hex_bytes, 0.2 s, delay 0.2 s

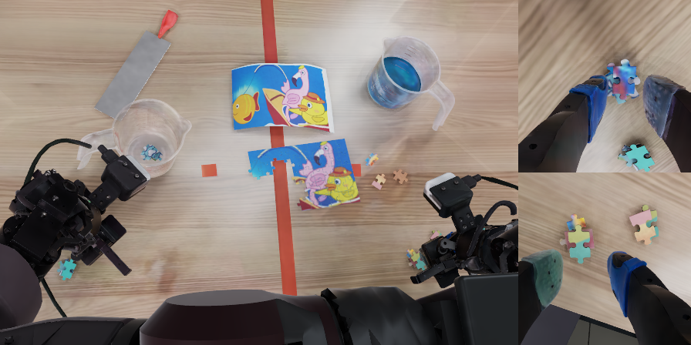R 383 805 176, -9 98 19, 88 -1 47, 26. L -74 834 197, 15 98 15, 70 0 -71, 21. Camera 853, 16 93 32, 99 -17 0

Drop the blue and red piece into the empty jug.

800800800800800800B68800800800800800800DFF
